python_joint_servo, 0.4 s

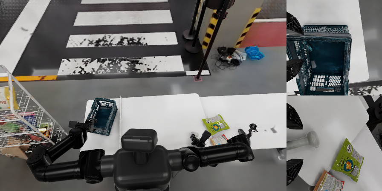R joints 55 -95 20 -129 -107 -53 -41, 258 -471 175, 54 -34 -77, -65 -75 -12, 61. L joints 0 83 -26 -124 164 -23 38, 423 361 235, 46 -10 -88, 85 -23 47, 50. Camera -190 -1 1524, 56 -4 -83, -8 -100 -1
right.servo_j([0.961, -1.656, 0.350, -2.246, -1.873, -0.918, -0.713])
right.gripper.move(0.061)
left.servo_j([0.008, 1.457, -0.448, -2.156, 2.869, -0.409, 0.667])
left.gripper.move(0.050)

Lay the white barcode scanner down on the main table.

right.servo_j([1.004, -1.746, 0.363, -2.265, -1.811, -0.903, -0.745])
right.gripper.move(0.062)
left.gripper.move(0.051)
